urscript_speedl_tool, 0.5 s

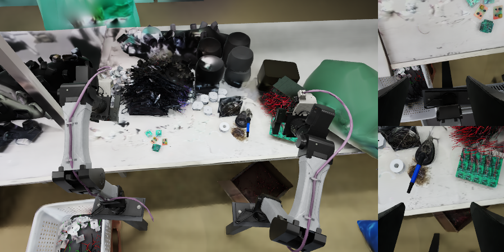R 387 682 436, 2 54 84, 100 1 -3, 87. L -309 698 458, 2 91 41, 100 0 -6, 76. Camera 1003, 2 85 53, 100 -2 0

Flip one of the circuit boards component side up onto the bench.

speedl(in_tool([0.000, 0.000, 0.000, 0.00, 0.00, 0.00]), a=5) # right
rq_move(0) # right
speedl(in_tool([-0.029, 0.089, 0.114, 0.00, -0.22, 0.08]), a=5) # left
rq_move(68) # left
